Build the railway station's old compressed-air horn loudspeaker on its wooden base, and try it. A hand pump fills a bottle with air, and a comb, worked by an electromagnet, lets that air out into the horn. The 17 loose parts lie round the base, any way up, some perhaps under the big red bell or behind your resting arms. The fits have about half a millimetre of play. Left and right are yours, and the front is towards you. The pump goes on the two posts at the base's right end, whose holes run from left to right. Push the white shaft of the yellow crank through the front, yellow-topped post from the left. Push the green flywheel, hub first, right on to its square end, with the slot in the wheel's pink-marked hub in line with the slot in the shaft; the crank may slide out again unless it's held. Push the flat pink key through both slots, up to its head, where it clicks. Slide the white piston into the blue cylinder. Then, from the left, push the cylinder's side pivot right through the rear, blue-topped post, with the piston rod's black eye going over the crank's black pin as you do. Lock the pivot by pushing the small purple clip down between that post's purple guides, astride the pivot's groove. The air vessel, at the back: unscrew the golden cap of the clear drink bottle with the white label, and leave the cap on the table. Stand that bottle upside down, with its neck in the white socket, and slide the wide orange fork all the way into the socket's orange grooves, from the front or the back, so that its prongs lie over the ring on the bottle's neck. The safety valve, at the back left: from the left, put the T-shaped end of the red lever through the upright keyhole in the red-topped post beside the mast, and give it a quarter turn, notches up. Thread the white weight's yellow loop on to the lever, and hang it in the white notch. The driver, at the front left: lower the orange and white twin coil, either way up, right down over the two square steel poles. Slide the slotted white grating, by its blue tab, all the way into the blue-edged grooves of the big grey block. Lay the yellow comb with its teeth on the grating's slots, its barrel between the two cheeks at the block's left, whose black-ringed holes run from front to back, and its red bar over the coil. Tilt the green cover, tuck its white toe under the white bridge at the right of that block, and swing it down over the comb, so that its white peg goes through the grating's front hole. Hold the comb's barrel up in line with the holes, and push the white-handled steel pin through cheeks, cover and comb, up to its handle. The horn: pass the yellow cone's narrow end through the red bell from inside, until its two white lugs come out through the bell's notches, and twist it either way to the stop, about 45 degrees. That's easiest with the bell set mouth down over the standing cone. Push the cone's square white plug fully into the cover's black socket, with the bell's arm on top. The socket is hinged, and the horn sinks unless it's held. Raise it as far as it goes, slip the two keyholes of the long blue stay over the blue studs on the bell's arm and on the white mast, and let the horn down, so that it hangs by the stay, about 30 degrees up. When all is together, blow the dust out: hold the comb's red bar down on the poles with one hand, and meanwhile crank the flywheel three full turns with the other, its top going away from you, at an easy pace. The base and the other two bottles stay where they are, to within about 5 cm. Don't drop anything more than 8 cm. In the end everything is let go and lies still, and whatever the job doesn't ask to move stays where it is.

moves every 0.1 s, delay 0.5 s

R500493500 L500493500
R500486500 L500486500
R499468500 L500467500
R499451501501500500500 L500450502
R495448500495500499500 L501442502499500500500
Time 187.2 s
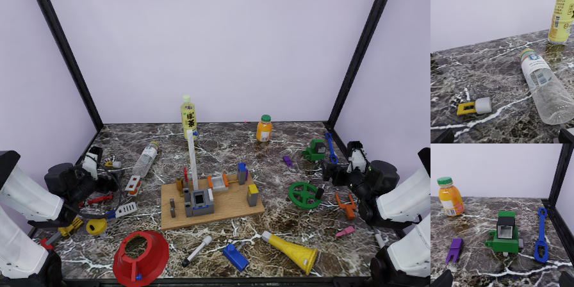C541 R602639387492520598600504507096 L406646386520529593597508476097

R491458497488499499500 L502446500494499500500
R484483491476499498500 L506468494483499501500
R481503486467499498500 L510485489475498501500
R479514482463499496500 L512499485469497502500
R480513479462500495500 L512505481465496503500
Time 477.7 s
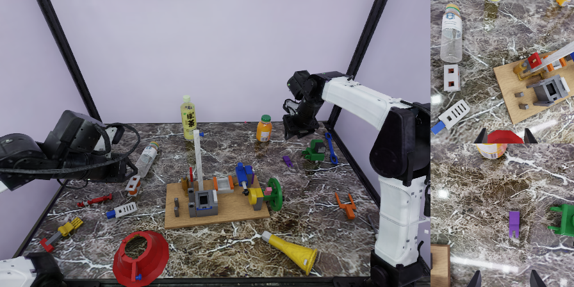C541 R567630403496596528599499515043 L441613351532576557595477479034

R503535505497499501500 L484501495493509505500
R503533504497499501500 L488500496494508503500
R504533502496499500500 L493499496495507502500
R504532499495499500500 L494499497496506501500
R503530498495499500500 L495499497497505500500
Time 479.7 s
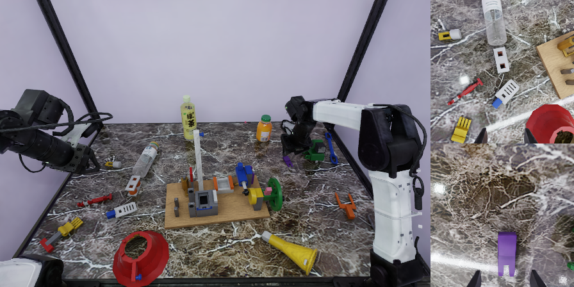C541 R571654409496597523599500516043 L416612354520588543596492472034

R500496502
R500496502
R499496501
R499496501
R500497501
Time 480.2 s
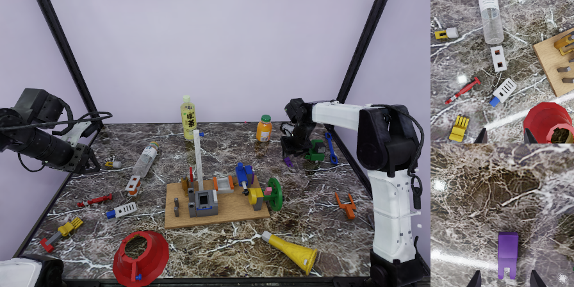C541 R571656408496598522599501517043 L417612353521588542595491471034

R500497500
R500498500
hold
hold
hold
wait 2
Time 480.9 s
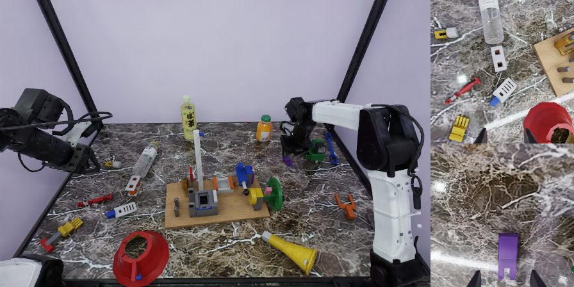C541 R571655409495597523599501517043 L417612353521588542595491471034

hold
R500502500
R501505500500501499500
R501511502
R501516503
R501519504
R502520503
R502523502
R502525501
R502527501
R502527500
R503526499
R503524499
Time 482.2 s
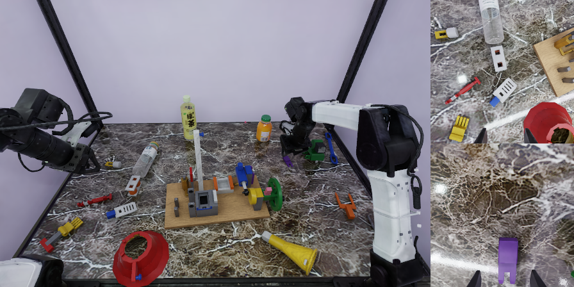C541 R571655410495597524599501517043 L417612353521588542595491471034

R503521499
R503519499
R503518498
R503518498
R503516497
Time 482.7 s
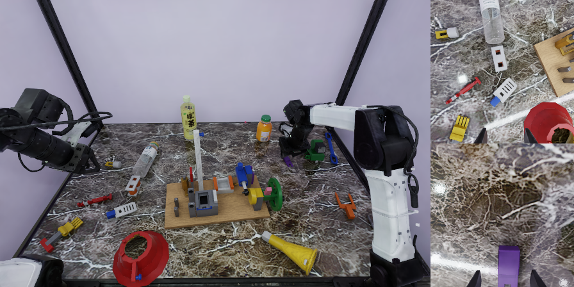C541 R571659411495597524599501517043 L417612353521589542595491472034

R503511498
R502503500
hold
hold
R501500501501501500466
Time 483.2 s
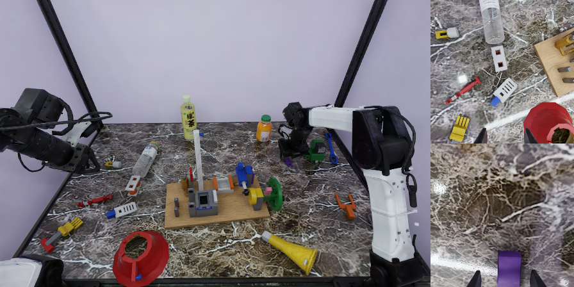C541 R571662411495597523599501517043 L417612353521588542595491472034

R501500501501501500467
R500500500501501500478
R498500498500500500490
R499500498500500500490
R499500498500500500490
